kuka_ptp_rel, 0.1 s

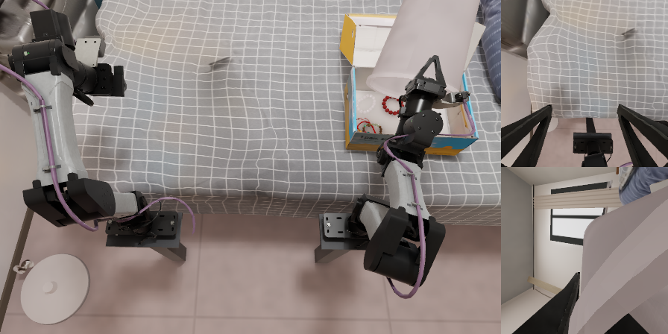R joints -19 51 21 51 0 90, 305 -415 879, 88 -30 35, 33 -11 -94, 10. L joints 14 74 91 -80 6 11, 270 357 827, 46 1 -89, 2 -100 0, 90. Camera -212 -4 1470, 39 1 -92, 1 -100 0

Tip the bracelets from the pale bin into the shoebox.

R: PTP_REL {A1 1.13, A2 0.90, A3 6.82, A4 -9.82, A5 0.79, A6 -1.12}
R: GRIP(0.0)
